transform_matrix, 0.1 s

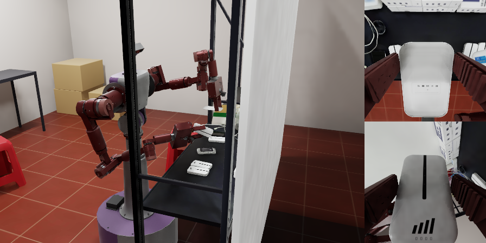R 497 -159 180, 73 68 2, -34 40 -85, 63. L 544 11 272, 18 0 -98, 0 -100 0, 62. Camera 938 -1681 816, -32 88 -34, 94 34 0
right matrix: 0.586 -0.342 0.735 0.497 -0.617 0.399 0.678 -0.159 -0.525 -0.851 0.023 0.180; gripper: 0.063
left matrix: 0.984 -0.001 0.176 0.544 -0.001 -1.000 -0.001 0.011 0.176 0.001 -0.984 0.272; gripper: 0.062

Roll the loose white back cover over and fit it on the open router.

right matrix: 0.629 -0.324 0.707 0.514 -0.692 0.182 0.699 -0.139 -0.355 -0.929 -0.109 0.183; gripper: 0.021
left matrix: 0.985 0.000 0.174 0.544 0.000 -1.000 0.000 0.011 0.174 0.000 -0.985 0.272; gripper: 0.056
